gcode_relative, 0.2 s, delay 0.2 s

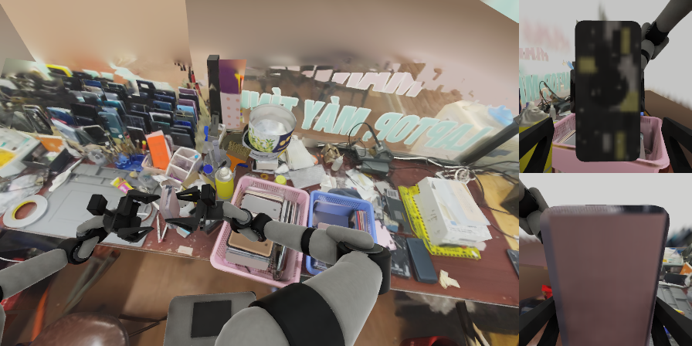R 342 40 274, 0 99 17, 100 1 -1, 67. L 342 98 249, 0 -94 34, -100 0 -1, 89. Camera 96 -135 814, 55 -10 -83, -6 -99 8

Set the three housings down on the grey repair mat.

T1 G91 G1 X0.0 Y0.0 Z0.0 A0.0 B0.0 C0.0 S52.6
T2 G91 G1 X0.6 Y-13.0 Z-1.8
